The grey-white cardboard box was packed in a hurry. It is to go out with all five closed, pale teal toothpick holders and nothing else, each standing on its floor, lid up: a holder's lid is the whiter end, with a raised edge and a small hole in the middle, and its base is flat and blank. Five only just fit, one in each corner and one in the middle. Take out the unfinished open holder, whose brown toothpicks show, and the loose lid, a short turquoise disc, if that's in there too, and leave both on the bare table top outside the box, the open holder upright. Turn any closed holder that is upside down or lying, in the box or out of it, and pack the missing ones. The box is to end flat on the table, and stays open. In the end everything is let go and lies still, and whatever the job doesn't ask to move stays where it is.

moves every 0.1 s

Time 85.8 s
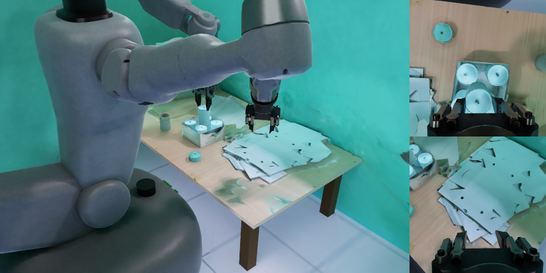C530 R544645503509588547599496487046e527540380 L502658570502600499428502570040e426546601

L500500500
L500500500
hold
hold
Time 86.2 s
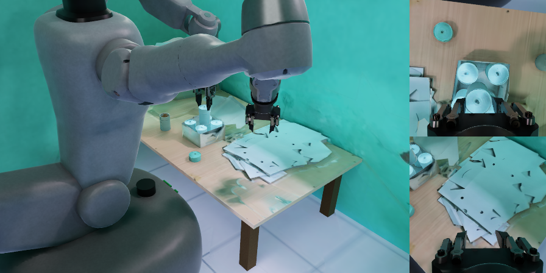C530 R544645503509588547599496487046e527540380 L503658570502600499428502570040e426546601

L499502500
L499503499
L499503499
L499503499
L499503500
L499502500
L498502499
L498502499
L499502499
L499502499
L498502499
L498502499
L499502499
L499502499
L498501499
L498499499
L497499498
L496498496
L496498496
L497498497
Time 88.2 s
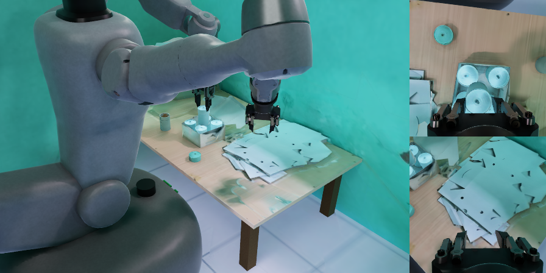C530 R544645503509588547599496487046e527540380 L502658569501600499428502570040e426546601

L498498500
L499498500
L499498500
L499498500
L499498500
L499498500
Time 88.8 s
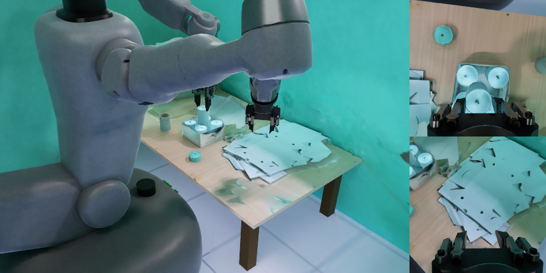C530 R544645503509588547599496487046e527540380 L501658568501600499428501570040e426546601

hold
L501498500
L501501500
L501504500
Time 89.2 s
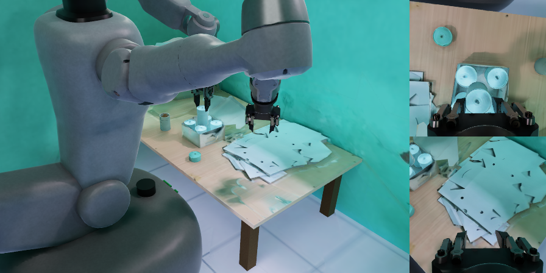C530 R544645503509588547599496487046e527540380 L501658568501600499428501570040e426546601

L501504500
L501506500
L501508500
L500509500
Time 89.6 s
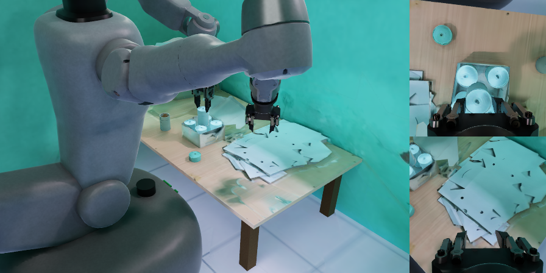C530 R544645503509588547599496487046e527540380 L501659569501600499429502570040e426546601

L500509500
L500509499
L500509499
L500509499
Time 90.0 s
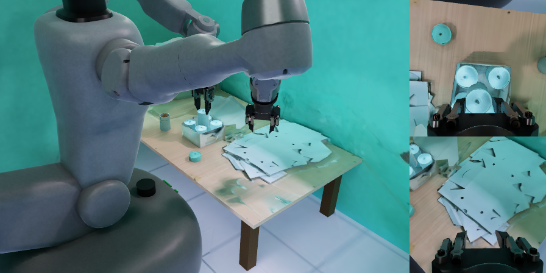C530 R544645503509588547599496487046e527540380 L502662569501600499428502570040e427547601

L500509500
L500510500
L500509500
L500509499
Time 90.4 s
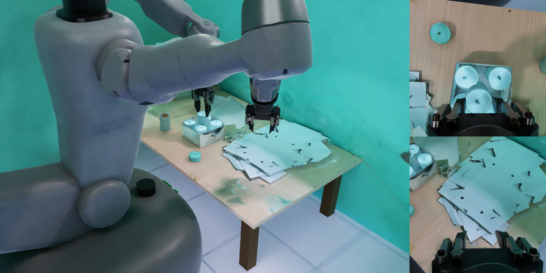C530 R544645503509588547599496487046e527540380 L502664569501600499428502570040e428548601

L500509499
L500509499
L500509500
L500509500
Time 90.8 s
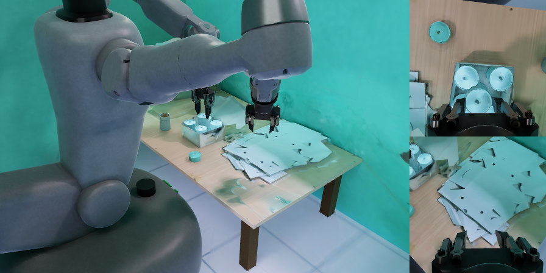C530 R544645503509588547599496487046e527540380 L502666569501600499428502570040e429549601

L500509500
L500509499
L500509499
L500509500
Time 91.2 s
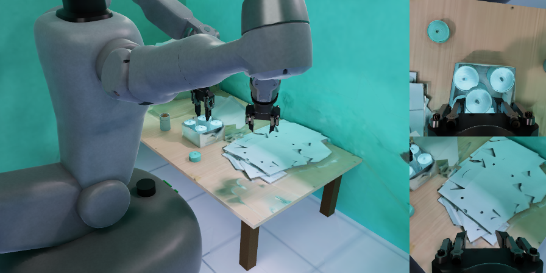C530 R544645503509588547599496487046e527540380 L502669569501600499428502570040e430551602

L500509500
L500509500
L500509499
L500509499
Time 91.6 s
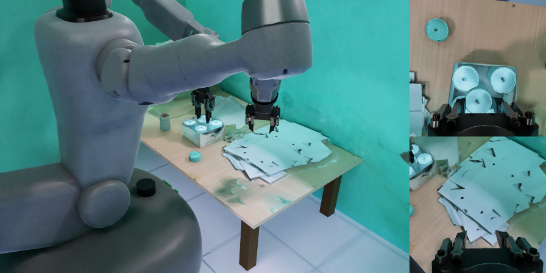C530 R544645503509588547599496487046e527540380 L502671569501600499428502570040e430552602

L500510499
L500510500
L500509500
L500506500
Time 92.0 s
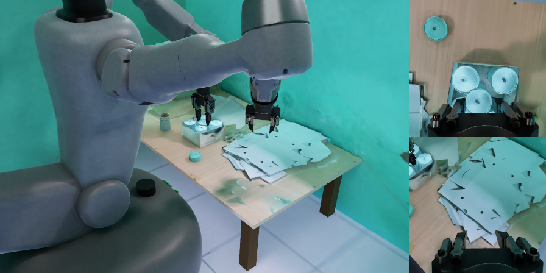C530 R544645503509588547599496487046e527540380 L502673569501600499428502570040e431553602

L500504499
L500503499
L500503499
L500503499
L500503499
L500502499
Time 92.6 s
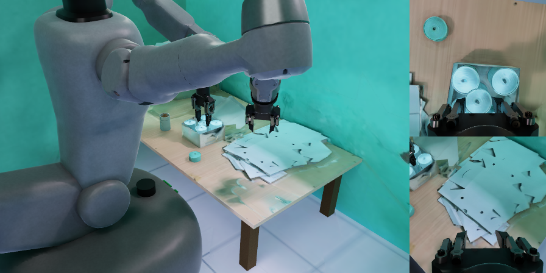C530 R544645503509588547599496487046e527540380 L502674569501600499428501570040e432553602

hold
hold
L500501500500500500514
L500501500500500500506
hold
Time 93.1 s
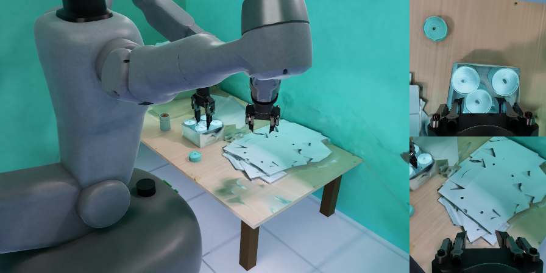C530 R544645503509588547599496487046e527540380 L502674569501600499428501570046e432553602

hold
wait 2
L500486500
L501472501
L509460507
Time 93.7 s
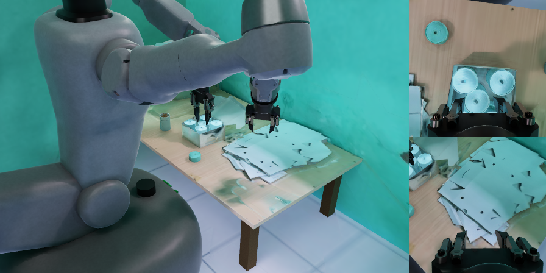C530 R544645503509588547599496487046e527540380 L501669569500600498428501570046e430551601

L515459512
L522460521
L528460527
L521473520
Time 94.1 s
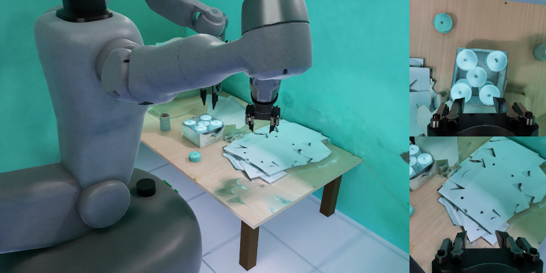C530 R544645503509588547599496487046e527540380 L507656574500600498429501570046e429546600

L510487509
L501496502
L501496501
L501496501
L501496501
L501497501
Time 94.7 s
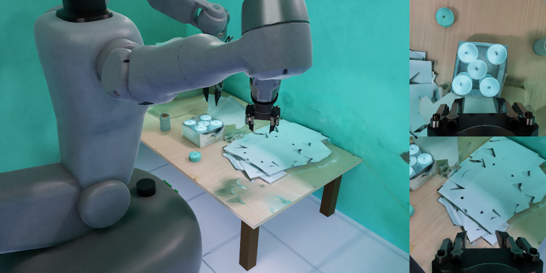C530 R544645503509588547599496487046e527540380 L510654577501600499428501570046e429545600

L500498500
hold
hold
hold
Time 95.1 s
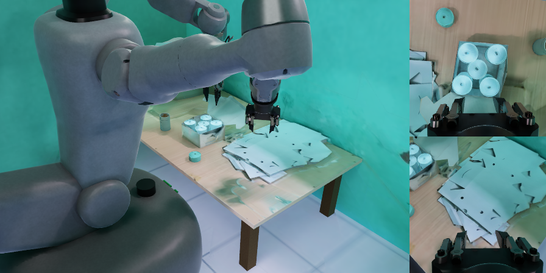C530 R544645503509588547599496487046e527540380 L510653577501600499428501570046e429545600

hold
hold
hold
hold
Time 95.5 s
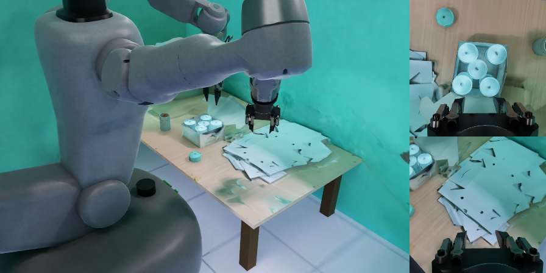C530 R544645503509588547599496487046e527540380 L510653577501600499428501570046e429545600

hold
hold
hold
hold
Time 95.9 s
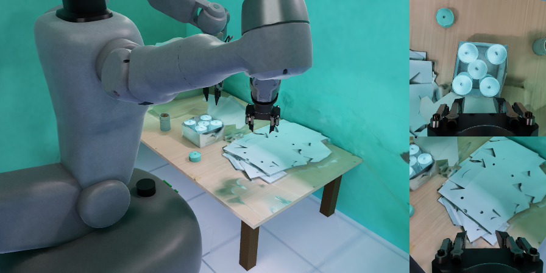C530 R544645503509588547599496487046e527540380 L510653577501600499428501570046e429545600

done
